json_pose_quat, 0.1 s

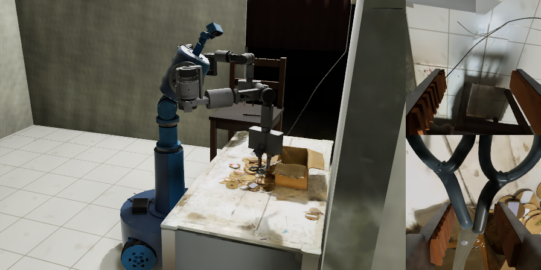R 411 -586 162, 0 0 -100, -75 66 0, 30. L 499 381 148, 0 0 -100, -96 27 0, 47. Base. Head -23 60. Camera 92 -2074 841, 4 94 -34, 100 -5 0
{"right": {"position": [0.411, -0.586, 0.162], "rotation": [0.001, 0.411, -0.912, 0.001], "gripper": 0.030}, "left": {"position": [0.499, 0.381, 0.148], "rotation": [0.001, -0.606, 0.796, -0.001], "gripper": 0.047}, "base": [0.000, 0.000, 0.000], "head": [-0.403, 1.051]}

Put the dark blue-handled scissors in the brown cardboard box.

{"right": {"position": [0.444, -0.548, 0.163], "rotation": [0.001, 0.458, -0.889, 0.002], "gripper": 0.000}, "left": {"gripper": 0.046}, "head": [-0.402, 1.049]}
